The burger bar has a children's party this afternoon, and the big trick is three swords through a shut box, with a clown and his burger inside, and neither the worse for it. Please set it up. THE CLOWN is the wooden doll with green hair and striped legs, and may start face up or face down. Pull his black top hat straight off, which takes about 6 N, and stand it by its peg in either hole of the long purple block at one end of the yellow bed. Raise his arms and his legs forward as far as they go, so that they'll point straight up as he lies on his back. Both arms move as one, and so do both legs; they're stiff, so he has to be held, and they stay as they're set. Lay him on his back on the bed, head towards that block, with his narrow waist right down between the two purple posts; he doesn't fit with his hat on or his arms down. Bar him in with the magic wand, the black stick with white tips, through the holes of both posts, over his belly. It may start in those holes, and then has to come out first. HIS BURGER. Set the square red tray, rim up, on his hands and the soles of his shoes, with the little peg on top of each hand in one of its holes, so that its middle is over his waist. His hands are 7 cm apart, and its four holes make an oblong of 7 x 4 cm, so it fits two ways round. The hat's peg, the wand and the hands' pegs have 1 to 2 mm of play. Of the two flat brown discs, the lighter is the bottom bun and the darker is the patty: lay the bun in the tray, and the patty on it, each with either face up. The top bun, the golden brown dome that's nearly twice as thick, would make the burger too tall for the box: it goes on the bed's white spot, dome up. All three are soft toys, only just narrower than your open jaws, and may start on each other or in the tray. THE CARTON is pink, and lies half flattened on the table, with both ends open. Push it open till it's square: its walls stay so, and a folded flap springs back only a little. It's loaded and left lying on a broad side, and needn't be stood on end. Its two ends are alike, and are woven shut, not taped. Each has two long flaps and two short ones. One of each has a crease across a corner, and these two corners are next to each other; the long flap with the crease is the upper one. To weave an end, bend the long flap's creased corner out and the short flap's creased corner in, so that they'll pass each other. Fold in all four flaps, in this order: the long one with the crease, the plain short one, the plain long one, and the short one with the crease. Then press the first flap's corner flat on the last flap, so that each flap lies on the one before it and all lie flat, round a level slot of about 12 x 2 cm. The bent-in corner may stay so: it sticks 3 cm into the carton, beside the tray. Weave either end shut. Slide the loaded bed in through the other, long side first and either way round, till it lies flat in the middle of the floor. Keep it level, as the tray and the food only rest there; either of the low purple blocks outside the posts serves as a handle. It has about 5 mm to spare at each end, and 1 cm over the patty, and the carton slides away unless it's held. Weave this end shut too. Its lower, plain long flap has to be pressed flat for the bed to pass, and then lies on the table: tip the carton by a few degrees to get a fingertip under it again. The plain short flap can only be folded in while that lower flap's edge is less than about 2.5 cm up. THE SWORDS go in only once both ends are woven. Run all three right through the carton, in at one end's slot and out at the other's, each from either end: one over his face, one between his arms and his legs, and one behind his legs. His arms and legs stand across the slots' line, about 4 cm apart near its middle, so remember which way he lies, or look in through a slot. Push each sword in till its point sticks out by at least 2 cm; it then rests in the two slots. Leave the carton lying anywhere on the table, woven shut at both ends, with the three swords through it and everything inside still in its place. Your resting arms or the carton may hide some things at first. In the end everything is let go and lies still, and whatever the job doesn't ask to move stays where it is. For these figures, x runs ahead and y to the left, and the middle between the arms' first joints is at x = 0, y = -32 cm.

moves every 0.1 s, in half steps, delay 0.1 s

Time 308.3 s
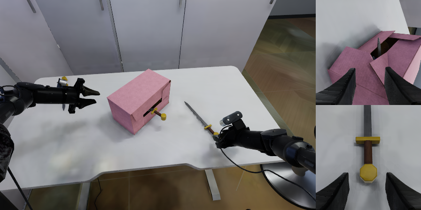C549 R559644334471579554588500547041 L434622365562561549548421538033

R420408545504474502500 L387578537492502566500
R402400546502470502500 L376574546496500570500
R388408541500470500500 L367560549500500572500
R379422536498472498500 L365550551502500570500
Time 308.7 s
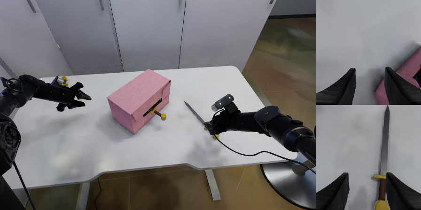C549 R546629341462577552581500559041 L419633370540580544573443538033

R371448527498472498500 L363536555506502571500
R368464523500474498500 L363526557508502571500
R378480514500476498500 L369512557510502569500
R391486511502482498500 L375502558511502565500
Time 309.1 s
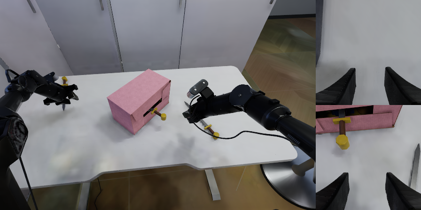C549 R524621345454577543570501572041 L399639378509589545590473534033

R419488509504488498500 L397496550510502553500
R439488509506490501500 L420492541508502543500
R467490511506496501500 L450494526506502527500
R487490513506498499500 L470496518505500514500
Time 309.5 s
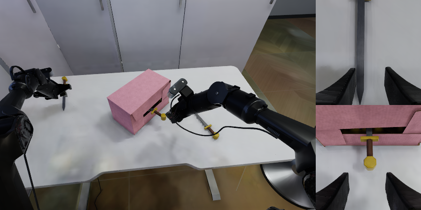C549 R510620344450578538563502577041 L384639384486587548595497532033

R497490512 L485500513505500506500
R499490512506500499500 L489500511506500504500
R499490512 L489500509506500504500
R499490512 L489502509504500504500
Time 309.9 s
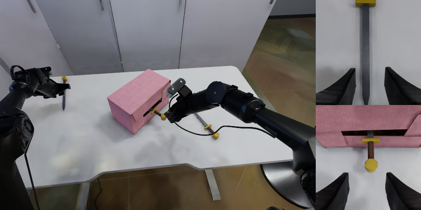C549 R509620345450578539563502578041 L383638386484585549595500531033

R499492510 L492504505
R499496506 L494504501
L496500502
L496498500
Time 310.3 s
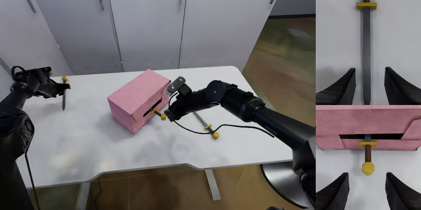C549 R509619346451577540563500578041 L382639386483585550595500531033

hold
hold
R498522504 L493512515
R493546507 L488524529
R489562509 L485534537
